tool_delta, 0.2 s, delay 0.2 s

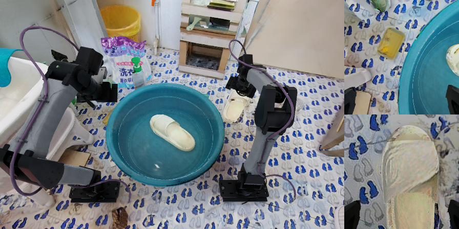R 363 732 664, 20 90 38, 87 1 -49, 89. L -261 557 469, -2 90 44, 100 1 3, 90. Camera 855, 1 82 57, 100 -1 0

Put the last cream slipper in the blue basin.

R503506520499500499501 L500500500
